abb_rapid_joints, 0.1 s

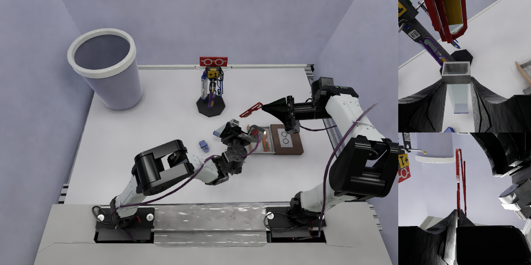R joints -10 90 72 -67 -68 89, 306 -182 264, 18 90 -39, -98 16 -9, 3. L joints -69 123 62 62 -58 31, 316 -90 142, 98 -19 1, -16 -85 -50, 30. Camera -112 42 851, 49 0 -87, -1 -100 0
T_ROB_R: MoveAbsJ [-9.8,90.5,72.1,-67.3,-68.2,89.0], vmax, fine, tool0;
T_ROB_R: g_MoveTo 2.7;
T_ROB_L: MoveAbsJ [-69.4,122.9,62.1,61.7,-58.1,30.8], vmax, fine, tool0;
T_ROB_L: g_MoveTo 30.2;

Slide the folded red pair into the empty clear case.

T_ROB_R: g_MoveTo 0.0;
T_ROB_L: MoveAbsJ [-69.4,125.6,65.5,67.3,-57.5,32.8], vmax, fine, tool0;
T_ROB_L: g_MoveTo 0.0;
